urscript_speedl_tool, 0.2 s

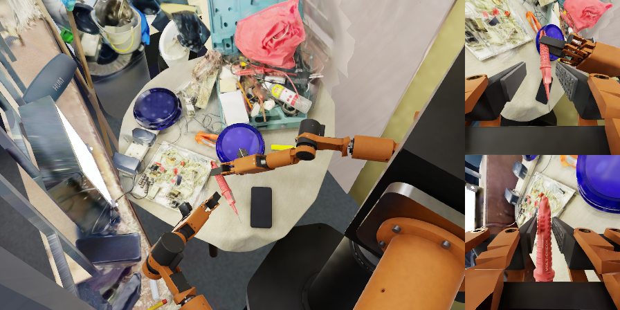R -42 1098 599, -70 69 21, 71 64 29, 24. L -63 1054 482, 32 59 75, 68 -69 25, 47. Camera 1202, 0 86 52, 100 0 0

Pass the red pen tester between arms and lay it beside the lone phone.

speedl(in_tool([0.000, 0.000, 0.000, 0.00, 0.00, 0.00]), a=5) # right
rq_move(220) # right
speedl(in_tool([0.025, 0.049, 0.112, -0.23, 0.31, -0.32]), a=5) # left
rq_move(82) # left
